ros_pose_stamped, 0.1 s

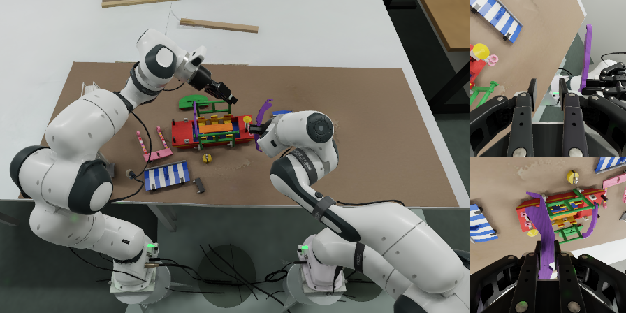R 332 -100 312, 49 32 -81, -11 94 31, 19. L 443 -6 332, -20 -78 -59, -55 -41 73, 30. Camera -189 -7 1126, 46 -1 -89, 0 -100 2
right_pose: {position: {x: 0.3319, y: -0.0997, z: 0.3119}, orientation: {x: -0.013, y: 0.951, z: 0.167, w: 0.261}}
right_gripper: {position: 0.0187}
left_pose: {position: {x: 0.4426, y: -0.0063, z: 0.3324}, orientation: {x: 0.839, y: -0.305, z: 0.042, w: 0.449}}
left_gripper: {position: 0.0301}

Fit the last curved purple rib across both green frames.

right_pose: {position: {x: 0.3554, y: -0.0949, z: 0.2974}, orientation: {x: -0.004, y: 0.943, z: 0.185, w: 0.276}}
right_gripper: {position: 0.0002}
left_pose: {position: {x: 0.4482, y: -0.0239, z: 0.3239}, orientation: {x: 0.827, y: -0.319, z: 0.058, w: 0.460}}
left_gripper: {position: 0.0299}
